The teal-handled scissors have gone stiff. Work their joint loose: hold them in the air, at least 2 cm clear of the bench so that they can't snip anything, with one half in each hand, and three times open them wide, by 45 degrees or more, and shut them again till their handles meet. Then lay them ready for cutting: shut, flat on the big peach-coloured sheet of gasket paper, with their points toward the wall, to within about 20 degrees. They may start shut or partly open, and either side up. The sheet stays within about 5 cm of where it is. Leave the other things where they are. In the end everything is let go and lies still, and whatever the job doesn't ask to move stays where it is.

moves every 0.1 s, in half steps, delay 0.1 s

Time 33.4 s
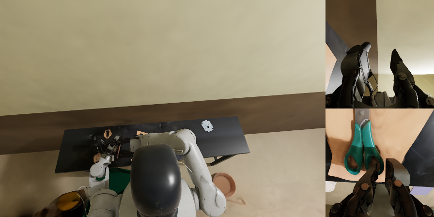C562 R467794316498600505598501520011e525681302 L425755333539498592493400501029e413762197

R500486498
R500472500
R500440500
R500416500
R510400501502500502525
R522396501502500500525
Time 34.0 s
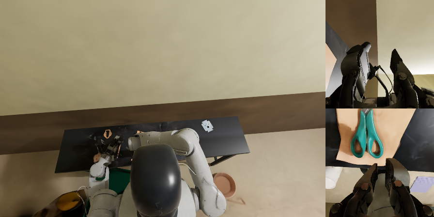C562 R468781315499600504598500520016e527674299 L425755333539498592493400501029e413762197

R518436502502500500515e519446472
R504478504e502474482
R504500500
hold
hold
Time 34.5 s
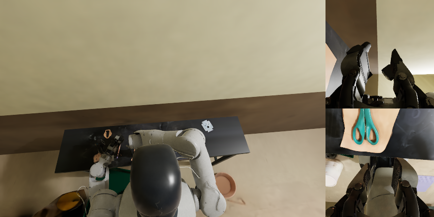C562 R470770315498600505598501520035e531665295 L425755333538498592493400501029e413762197

hold
hold
hold
hold
hold
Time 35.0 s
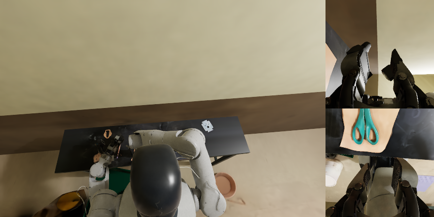C562 R470770315498600505598501520035e531665295 L425755333538498592493400501029e413762197

hold
hold
hold
hold
hold
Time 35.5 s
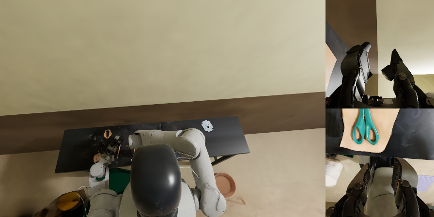C562 R470770315498600505598501520035e531665295 L425755333538498592493400501029e413762197

done
